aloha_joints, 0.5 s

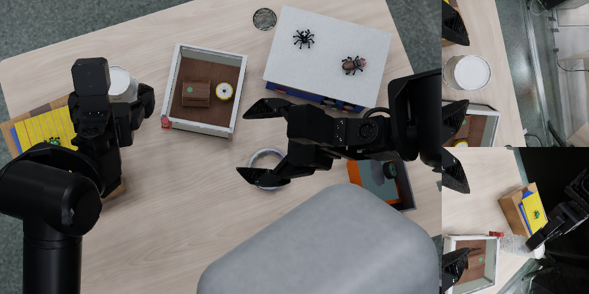R joints -58 -66 99 -131 -54 18 -8, 310 -33 212, 32 69 -64, 91 -42 0, 81. L joints -7 20 -14 -118 47 72 30, 476 136 174, 62 -17 -76, -26 -97 0, 80. Camera 157 50 1233, 15 -5 -99, -31 -95 0
[-0.124, 0.351, -0.246, -2.056, 0.821, 1.253, 0.521, 0.86, -1.012, -1.147, 1.734, -2.284, -0.941, 0.322, -0.142, 0.88]

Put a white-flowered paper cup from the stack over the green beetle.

[-0.146, 0.384, -0.298, -1.995, 0.833, 1.181, 0.518, 0.87, -1.012, -1.147, 1.734, -2.284, -0.941, 0.322, -0.142, 0.88]
